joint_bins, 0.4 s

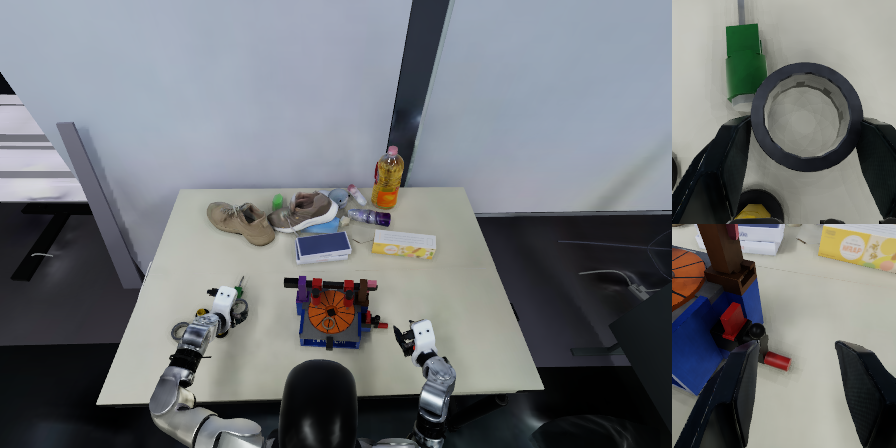R joints -20 -24 -28 -39 3 73 52, 323 -195 125, 84 40 -36, 43 -90 -2, 42. L joints -41 68 -23 14 -63 46 -12, 369 275 52, 69 -16 -70, -22 -98 0, 56. Camera -84 -17 987, 66 2 -75, 7 -100 3

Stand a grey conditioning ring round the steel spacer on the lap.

128 128 128 128 128 128 128 129 131 144 134 89 111 144 131 43
